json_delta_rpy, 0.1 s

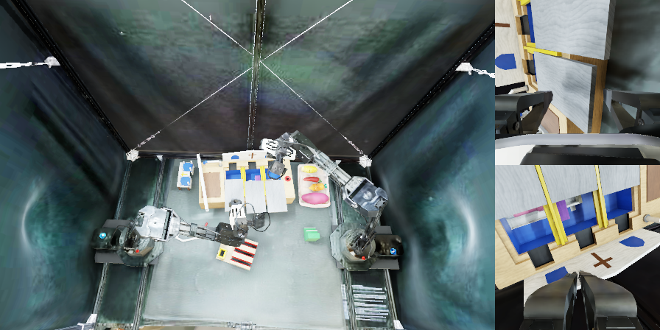R 341 -78 207, 10 35 -93, 16 92 36, 0. L 149 62 88, 76 7 -65, -64 -7 -76, 65. Camera -198 29 1249, 43 -2 -90, 2 -100 3

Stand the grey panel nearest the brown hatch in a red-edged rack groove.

{"left": {"grip": 1.00}}
